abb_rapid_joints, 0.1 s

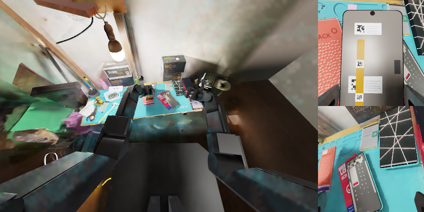R joints -11 5 -6 -82 -37 12 53, 611 -183 133, 68 46 -57, 14 -84 -52, 99. L joints 23 -2 -8 67 34 -3 -57, 650 92 96, 48 -49 -73, -14 -86 48, 73. Torso joints 260. Base. Camera 220 25 634, 50 0 -87, -1 -100 0
T_ROB_R: MoveAbsJ [-11.0,5.4,-6.2,-81.8,-37.2,12.3,53.2], vmax, fine, tool0;
T_ROB_R: g_MoveTo 99.2;
T_ROB_L: MoveAbsJ [22.8,-1.9,-7.7,66.6,33.6,-3.0,-56.8], vmax, fine, tool0;
T_ROB_L: g_MoveTo 72.6;
Set_torso [260.0];
Set_base [0.0,0.0,0.0];

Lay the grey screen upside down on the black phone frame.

T_ROB_R: MoveAbsJ [-12.2,4.4,-7.5,-79.4,-43.2,13.1,56.4], vmax, fine, tool0;
T_ROB_L: MoveAbsJ [21.6,-0.8,-4.7,67.3,38.5,-4.0,-56.8], vmax, fine, tool0;
T_ROB_L: g_MoveTo 65.1;
